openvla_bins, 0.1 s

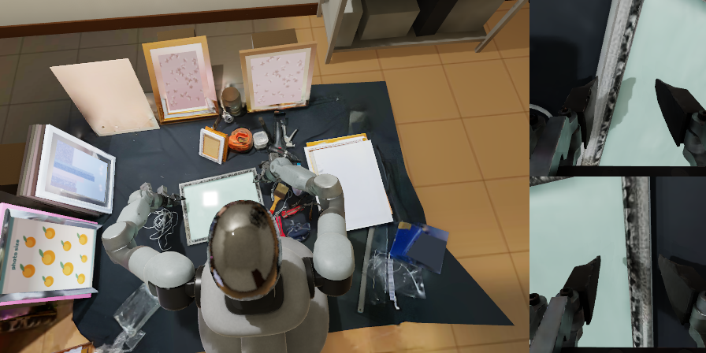R -41 30 1643, -40 25 88, 91 2 41, 46. L -454 135 1614, 38 10 92, 80 -54 -27, 46. Camera 1605, -2 -32 -95

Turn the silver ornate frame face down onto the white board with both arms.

128 129 130 128 128 128 126 129 128 130 128 128 127 125
